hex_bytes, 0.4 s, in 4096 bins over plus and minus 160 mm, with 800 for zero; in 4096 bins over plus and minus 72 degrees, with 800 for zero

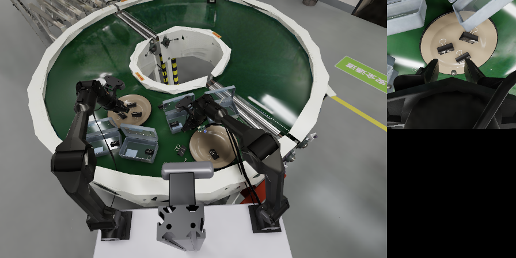R -9 778 515, -16 95 25, -74 5 -67, 38. L -349 705 559, 2 92 38, -92 -13 37, 38. Camera 877, -1 84 54, 100 2 0

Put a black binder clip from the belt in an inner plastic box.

7F695C80C7D281D7778DE7BC9B2A3C7F883085B8E1
